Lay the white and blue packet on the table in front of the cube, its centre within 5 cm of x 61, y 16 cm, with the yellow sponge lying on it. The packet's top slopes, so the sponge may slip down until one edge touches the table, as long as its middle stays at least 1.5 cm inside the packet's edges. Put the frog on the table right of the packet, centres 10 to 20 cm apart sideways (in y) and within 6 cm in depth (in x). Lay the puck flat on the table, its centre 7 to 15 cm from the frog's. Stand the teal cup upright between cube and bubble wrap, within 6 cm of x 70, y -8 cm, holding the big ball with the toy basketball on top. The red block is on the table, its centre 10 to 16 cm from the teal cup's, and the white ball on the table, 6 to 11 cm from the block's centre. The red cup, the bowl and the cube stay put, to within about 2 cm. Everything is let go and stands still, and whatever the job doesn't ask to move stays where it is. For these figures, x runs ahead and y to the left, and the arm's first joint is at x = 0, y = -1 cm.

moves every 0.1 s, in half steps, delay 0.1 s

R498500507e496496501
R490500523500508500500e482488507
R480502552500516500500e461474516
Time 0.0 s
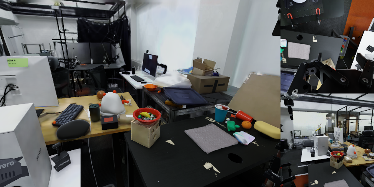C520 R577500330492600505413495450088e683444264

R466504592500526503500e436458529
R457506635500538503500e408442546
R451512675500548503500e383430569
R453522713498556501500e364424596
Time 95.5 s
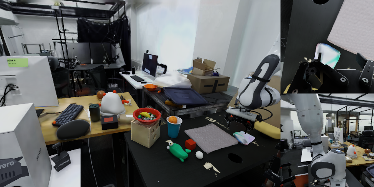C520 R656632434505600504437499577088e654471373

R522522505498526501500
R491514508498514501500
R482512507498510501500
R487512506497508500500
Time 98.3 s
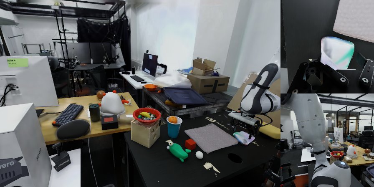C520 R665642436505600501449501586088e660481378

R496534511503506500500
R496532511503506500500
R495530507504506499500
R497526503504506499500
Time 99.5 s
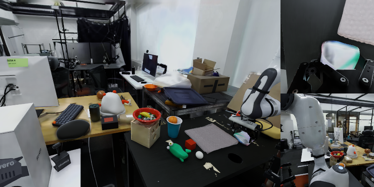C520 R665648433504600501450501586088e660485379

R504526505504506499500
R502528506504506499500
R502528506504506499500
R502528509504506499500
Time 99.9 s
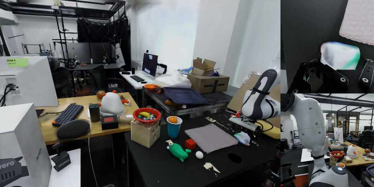C520 R665649433504600501450501586088e660486379

R500528510504506499500
R500528510504506499500
R500528510504506499500
R500530510504506499500
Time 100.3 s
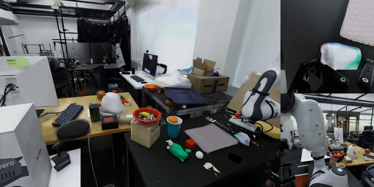C520 R665650433504600501450501586088e660487380

R500534510504506499500
R500536510504506499500
R499538508504506499500
R498538507504506499500
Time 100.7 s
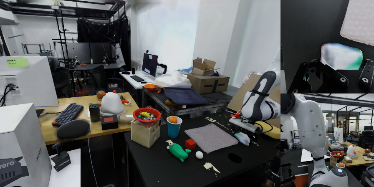C520 R665651433504600501450501586088e660488380

R498536504504506499500
R498536504
R498536504
R500500500500500500500
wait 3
R499496498
R500494497
R499494498500500500479
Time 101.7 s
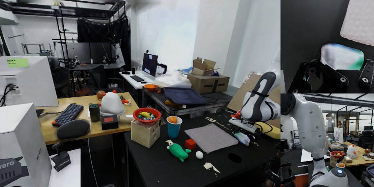C520 R665652433504600502450501586088e660488380

R500494500500500500479
R501486492500500500483
R500480484497500500484
R499462480497500500484
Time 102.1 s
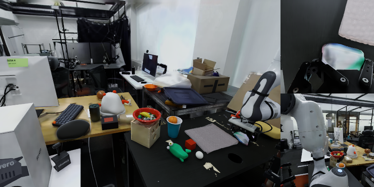C520 R665651433504600502450500586083e660487380

R498446478500500500484
R491428476
R483418475
R476410489
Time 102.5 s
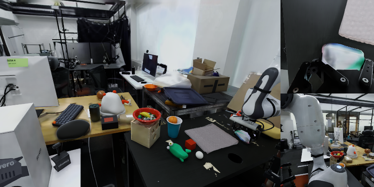C520 R665644432504600503450500586083e660481378

R469406499
R476428499
R482454494
R492478486
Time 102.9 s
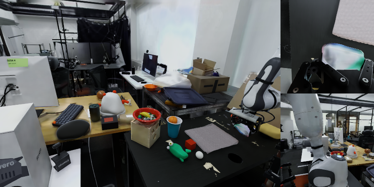C520 R662634434504600504448499586083e659474375

R495494484494504499490
R496498485494504499490
R497498490
R497496493
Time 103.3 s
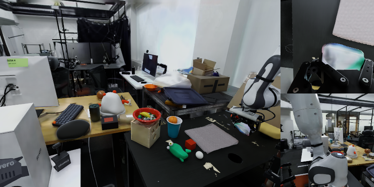C520 R661633433504600503448500586083e658472374

R495496494
R495496494
R475494479497496500490
R453492464497488500490
R429484457499478498490
R412474458499470498490
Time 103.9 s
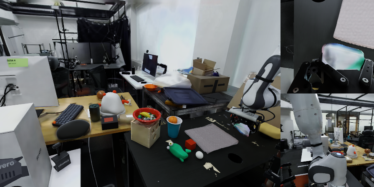C520 R657633430504600501445501583083e656471373

R409466463502466499490
R411464466503466500490
R412462468503464500490
R414464467503464500490
